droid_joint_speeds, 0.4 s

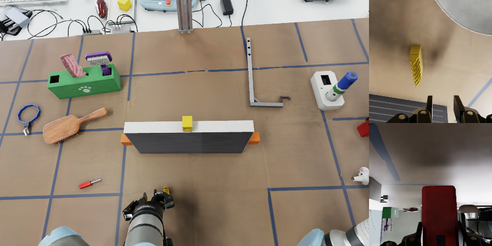R joints 38 -44 75 -57 -62 13, 492 -584 82, -12 92 -37, -99 -13 1, 43. L joints -127 -90 -149 -9 115 134, 295 122 92, 51 12 -85, -24 97 -1, 30. Camera 203 -18 813, 41 4 -91, -2 -100 -6

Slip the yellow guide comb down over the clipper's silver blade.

[0.00, 0.00, 0.00, 0.00, 0.00, 0.00, 0.96, -0.06, -0.09, 0.06, -0.01, 0.01, -0.06, 0.65]
